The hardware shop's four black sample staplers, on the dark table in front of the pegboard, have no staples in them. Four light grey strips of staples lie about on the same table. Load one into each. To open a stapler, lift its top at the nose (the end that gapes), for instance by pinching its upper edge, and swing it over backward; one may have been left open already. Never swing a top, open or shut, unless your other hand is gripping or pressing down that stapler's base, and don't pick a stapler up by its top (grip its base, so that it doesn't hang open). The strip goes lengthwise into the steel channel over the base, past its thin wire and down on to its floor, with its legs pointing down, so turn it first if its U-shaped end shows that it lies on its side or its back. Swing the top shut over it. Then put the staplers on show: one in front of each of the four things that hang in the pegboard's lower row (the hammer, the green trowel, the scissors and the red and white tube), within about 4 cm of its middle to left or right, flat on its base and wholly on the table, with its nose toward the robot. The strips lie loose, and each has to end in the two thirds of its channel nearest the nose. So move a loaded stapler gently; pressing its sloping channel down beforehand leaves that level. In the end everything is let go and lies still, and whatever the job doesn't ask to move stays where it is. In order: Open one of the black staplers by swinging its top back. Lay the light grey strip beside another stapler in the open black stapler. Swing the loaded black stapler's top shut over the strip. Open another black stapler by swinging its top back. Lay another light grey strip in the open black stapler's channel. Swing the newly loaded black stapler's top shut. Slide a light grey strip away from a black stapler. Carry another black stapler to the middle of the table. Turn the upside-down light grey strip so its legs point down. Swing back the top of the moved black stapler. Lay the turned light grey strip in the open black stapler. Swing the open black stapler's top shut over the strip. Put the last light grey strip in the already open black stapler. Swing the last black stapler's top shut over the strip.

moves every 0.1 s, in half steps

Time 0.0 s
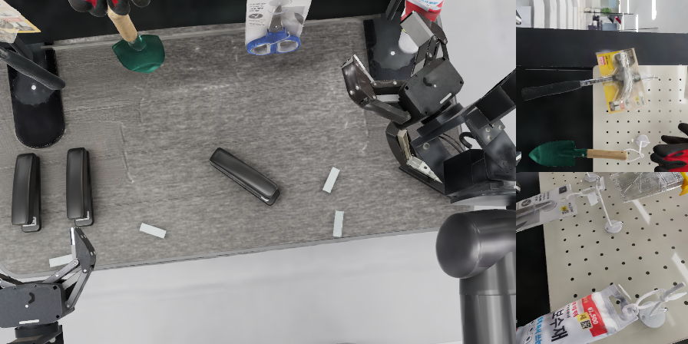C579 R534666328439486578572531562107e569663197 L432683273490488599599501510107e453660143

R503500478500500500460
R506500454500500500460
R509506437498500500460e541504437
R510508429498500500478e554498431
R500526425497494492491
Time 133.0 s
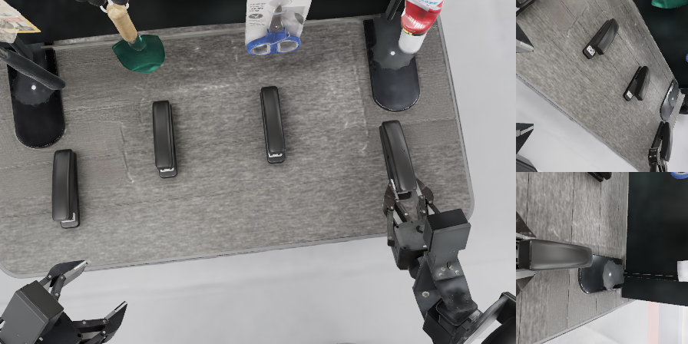C579 R557726289488549586599501514029e609649187 L452700251549571551572500430069e408647143

R509520505500508500490
R505510505
R501508504
R503510505
R501514504
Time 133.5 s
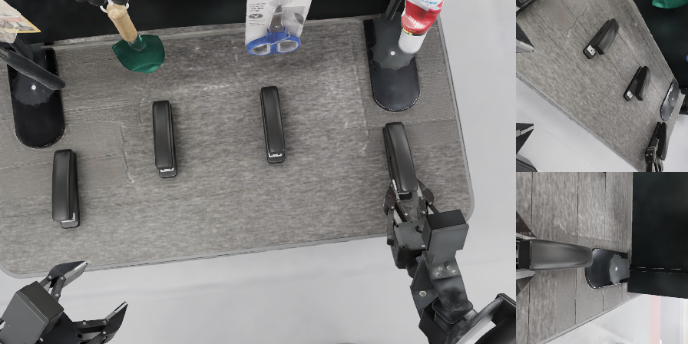C579 R559730289490549587599501511029e606651187 L453700251549571551572500430069e409647143

R502514502
R500514502
R500508502
R499502504500500500518
R500502502500500498518
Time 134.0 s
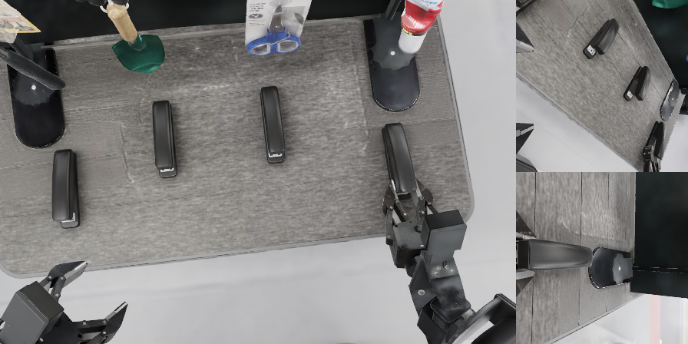C579 R559731290490548587599501511036e605652187 L453700251549571551572500430069e409647143

R500502502500500498515
hold
hold
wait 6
R503492480
R503484460
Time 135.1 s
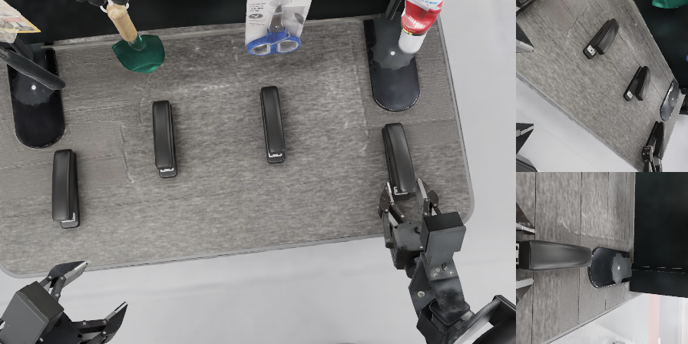C579 R559730288491548587599500511045e606651186 L453700251549571551572500431069e409647143

R506472444
R506462440
R507456448
R508456459
R505474478
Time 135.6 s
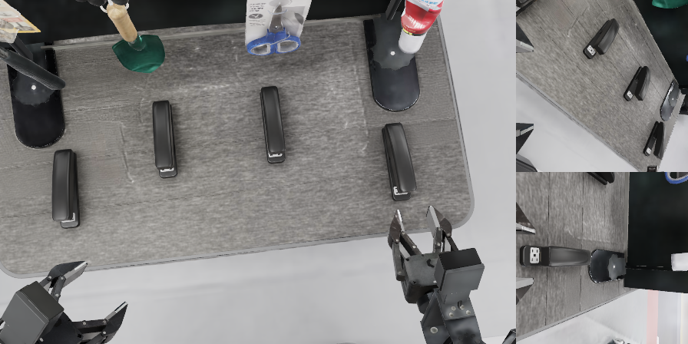C579 R560721277491548587599500511045e615644181 L453700251549571551572500431069e409647143

R501492490
hold
hold
hold
hold
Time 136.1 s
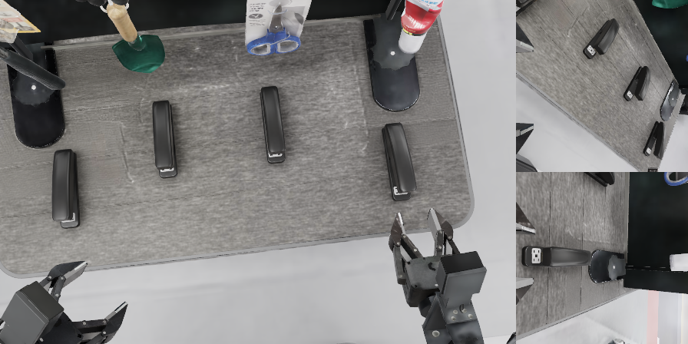C579 R560720276490548587599500511045e616643180 L453700251549571551572500431069e409647143

hold
hold
hold
hold
hold
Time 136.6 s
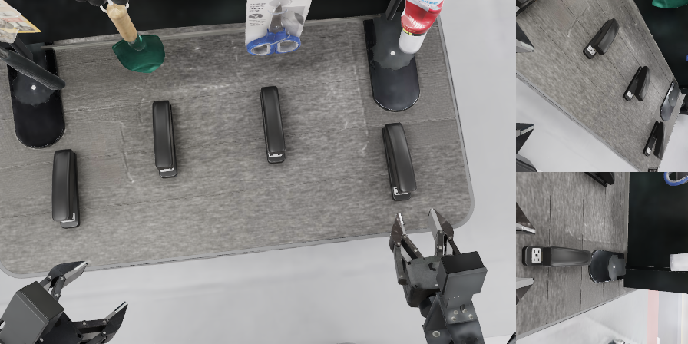C579 R560720276490548587599500511045e616643180 L453700251549571551572500431069e409647143

hold
hold
hold
hold
hold
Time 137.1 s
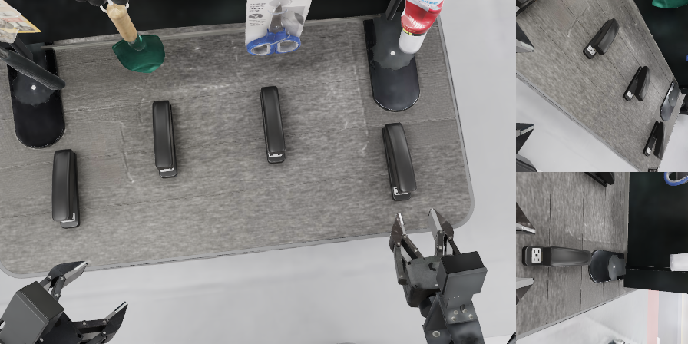C579 R560720276490548587599500511045e616643180 L453700251549571551572500431069e409647143

done
